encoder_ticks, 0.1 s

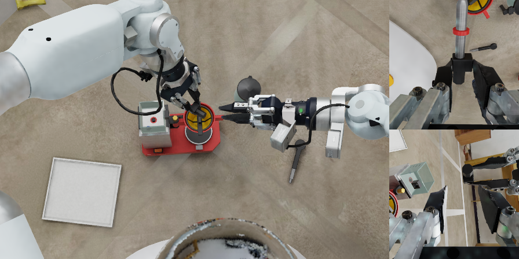R joints 9 28 -84 92 -32 35 30, 410 -77 358, 20 95 -23, 29 17 94, 34. L joints -47 -72 99 -83 135 -1 -58, 431 -12 361, -26 -26 -93, 74 -67 -1, 22. Camera 102 24 1435, 25 -3 -97, -11 -99 0
2156,2363,1090,3097,1682,2450,2389,34,1512,1227,3170,1108,3584,2042,1388,22

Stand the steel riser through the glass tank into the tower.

2141,2366,1097,3093,1606,2419,2454,32,1512,1227,3170,1108,3583,2042,1388,0
